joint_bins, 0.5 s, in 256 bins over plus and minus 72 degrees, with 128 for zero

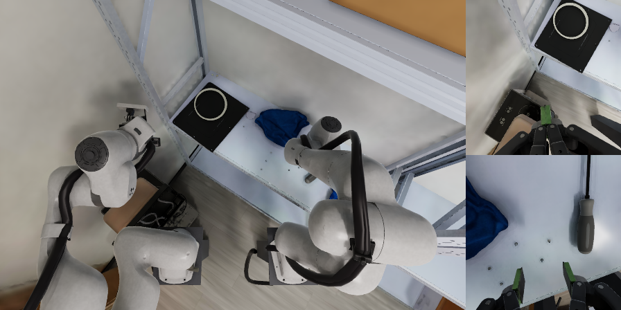R joints -19 -8 10 -158 2 150 40, 381 -313 111, -1 0 -100, -77 -64 1, 58. L joints -8 -65 15 -160 16 123 -3, 345 303 398, 46 1 -89, 1 -100 -1, 0. Camera 26 20 1161, 33 -1 -94, 0 -100 1

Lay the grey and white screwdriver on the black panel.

118 129 115 117 124 140 112 168 128 128 128 128 128 128 128 0
